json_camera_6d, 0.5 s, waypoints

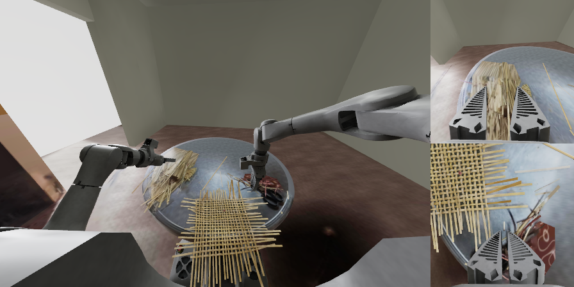R 222 259 720, 0 89 45, 0 -45 89, 14. L -297 99 770, 17 16 97, 98 11 -19, 80. Base. Camera 592, 1 -89 -46
{"right": {"position": [0.222, 0.259, 0.720], "rotation": [-1.000, -0.006, 0.001, 0.003, -0.452, 0.892], "gripper": 0.014}, "left": {"position": [-0.297, 0.099, 0.770], "rotation": [0.133, -0.981, 0.142, 0.977, 0.105, -0.187], "gripper": 0.080}, "base": [0.000, 0.000, 0.000]}

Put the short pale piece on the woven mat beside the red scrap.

{"right": {"position": [0.208, 0.279, 0.732], "rotation": [-1.000, -0.005, 0.000, 0.002, -0.452, 0.892], "gripper": 0.014}, "left": {"position": [-0.298, 0.099, 0.770], "rotation": [0.133, -0.981, 0.142, 0.977, 0.106, -0.186], "gripper": 0.080}, "base": [0.000, 0.000, 0.000]}
